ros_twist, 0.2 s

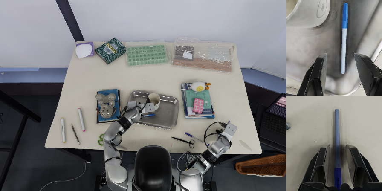R 278 -409 14, 62 -43 -66, -56 -83 0, 23. L 368 61 54, 19 -20 -96, -97 -18 -15, 39. Camera -29 23 1052, 45 3 -89, 2 -100 -2

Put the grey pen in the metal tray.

right_twist: {linear: {x: 0.003, y: 0.002, z: 0.000}, angular: {x: 0.00, y: 0.00, z: 0.00}}
right_gripper: {position: 0.014}
left_twist: {linear: {x: -0.015, y: 0.124, z: 0.065}, angular: {x: -0.11, y: -0.15, z: 0.38}}
left_gripper: {position: 0.040}
